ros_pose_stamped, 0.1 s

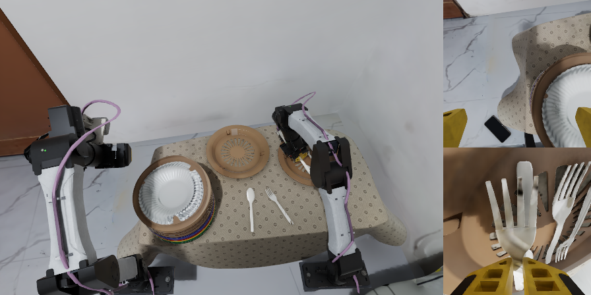R 421 -270 40, -14 -39 -91, 37 -87 32, 8. L 278 362 317, 50 2 -87, 2 -100 -1, 94. Camera -118 43 943, 55 0 -83, -3 -100 -1
right_pose: {position: {x: 0.4211, y: -0.2701, z: 0.0402}, orientation: {x: 0.961, y: 0.174, z: -0.107, w: 0.185}}
right_gripper: {position: 0.0079}
left_pose: {position: {x: 0.2783, y: 0.3616, z: 0.3174}, orientation: {x: -0.966, y: -0.010, z: -0.258, w: 0.007}}
left_gripper: {position: 0.0944}

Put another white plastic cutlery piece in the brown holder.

right_pose: {position: {x: 0.4167, y: -0.2712, z: 0.0206}, orientation: {x: 0.960, y: 0.176, z: -0.120, w: 0.183}}
right_gripper: {position: 0.0000}
left_pose: {position: {x: 0.2782, y: 0.3616, z: 0.3175}, orientation: {x: -0.966, y: -0.010, z: -0.258, w: 0.007}}
